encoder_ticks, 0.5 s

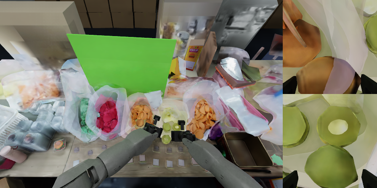R joints -3 -32 38 84 -59 -31 -32, 504 -210 44, 49 2 -87, 1 -100 -2, 81. L joints 23 17 -63 -70 55 34 -28, 546 -36 42, 47 -18 -87, -40 -91 -2, 81. Torso joints -100. Base. Camera 159 59 943, 63 0 -78, 0 -100 0
2011,1687,2479,3004,1372,1691,1688,81,2313,2243,1331,1256,2676,2434,1726,81,-100,0,0,2048

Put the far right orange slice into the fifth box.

2011,1687,2479,3004,1372,1691,1688,81,2322,2231,1322,1291,2668,2419,1748,86,-100,0,0,2048
